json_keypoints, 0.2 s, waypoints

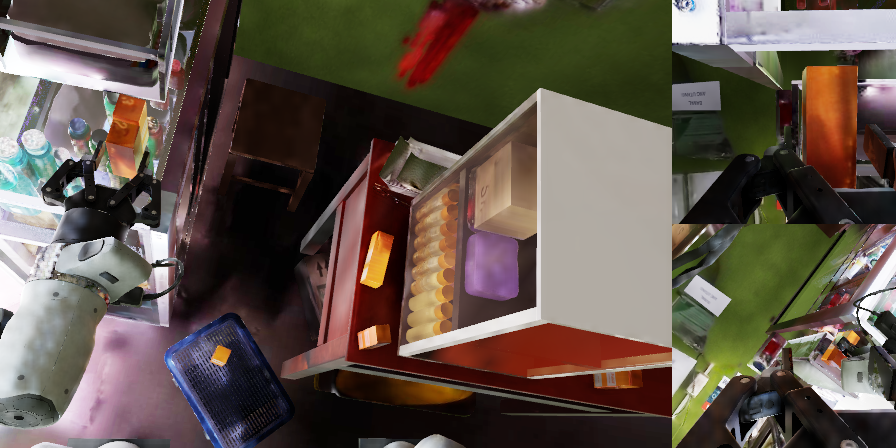R 24 145 1203, 87 -10 -48, -23 78 -58, 58. L 451 311 1037, 96 -13 -26, 13 99 0, 53. Camera 129 216 1751, 33 -26 -91, 1 -96 27
{"right": {"points": [-80.8, 156.7, 1261.2, 32.6, 114.3, 1225.7, 14.7, 175.1, 1180.8]}, "left": {"points": [336.0, 326.2, 1069.0, 455.5, 347.3, 1037.1, 445.9, 274.5, 1037.3]}}

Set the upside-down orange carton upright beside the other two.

{"right": {"points": [-72.1, 179.0, 1237.6, 38.7, 130.4, 1202.5, 24.2, 190.5, 1157.2]}, "left": {"points": [327.0, 326.9, 1071.5, 446.5, 347.7, 1039.6, 436.9, 275.3, 1039.6]}}
